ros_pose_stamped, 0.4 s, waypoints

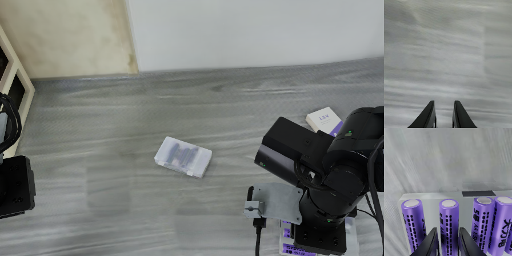R 134 -141 18, 2 0 -100, 97 -26 2, 19. L 179 280 122, 41 6 -91, 17 -99 1, 17. Camera -59 37 551, 62 -2 -79, -6 -100 -2
right_pose: {position: {x: 0.1339, y: -0.1406, z: 0.0181}, orientation: {x: 0.794, y: 0.608, z: 0.007, w: 0.005}}
right_gripper: {position: 0.0186}
left_pose: {position: {x: 0.1787, y: 0.2800, z: 0.1217}, orientation: {x: -0.974, y: -0.083, z: -0.212, w: 0.014}}
left_gripper: {position: 0.0169}

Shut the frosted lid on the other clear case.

right_pose: {position: {x: 0.1474, y: -0.1274, z: 0.0724}, orientation: {x: 0.788, y: 0.601, z: 0.132, w: -0.026}}
right_gripper: {position: 0.0175}
left_pose: {position: {x: 0.1788, y: 0.2799, z: 0.1218}, orientation: {x: -0.974, y: -0.084, z: -0.212, w: 0.015}}
left_gripper: {position: 0.0180}
